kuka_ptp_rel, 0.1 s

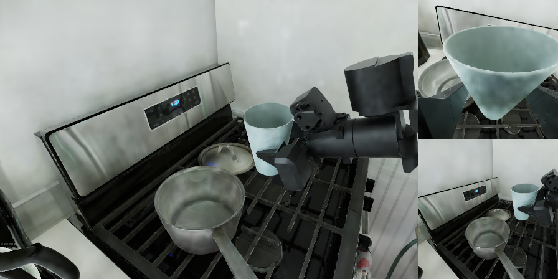R joints -2 74 55 -2 3 -8, 422 -28 272, 93 -10 -37, -4 -99 16, 70. Camera 293 332 496, 53 -69 -49, -82 -57 -7

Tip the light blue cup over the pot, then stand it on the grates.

PTP_REL {A1 -2.38, A2 -2.42, A3 -5.24, A4 2.59, A5 -0.74, A6 2.46}
GRIP(29.3)
